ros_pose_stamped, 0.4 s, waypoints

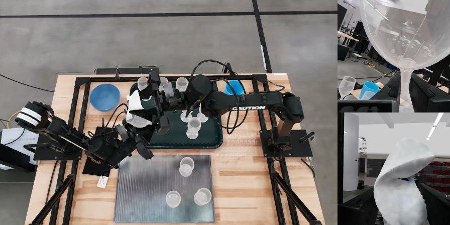R -11 112 474, -19 95 26, 98 19 4, 39. L -4 63 310, 58 -78 24, -79 -46 41, 8. Camera -302 4 1047, 42 1 -91, -1 -100 -1
right_pose: {position: {x: -0.0114, y: 0.1115, z: 0.4742}, orientation: {x: -0.375, y: -0.480, z: -0.515, w: 0.603}}
right_gripper: {position: 0.0393}
left_pose: {position: {x: -0.0044, y: 0.0634, z: 0.3099}, orientation: {x: 0.599, y: -0.152, z: 0.607, w: 0.499}}
left_gripper: {position: 0.0077}

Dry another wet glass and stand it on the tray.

right_pose: {position: {x: -0.0114, y: 0.1117, z: 0.4656}, orientation: {x: -0.374, y: -0.477, z: -0.520, w: 0.602}}
right_gripper: {position: 0.0342}
left_pose: {position: {x: -0.0041, y: 0.0634, z: 0.3100}, orientation: {x: 0.599, y: -0.152, z: 0.607, w: 0.499}}
left_gripper: {position: 0.0000}
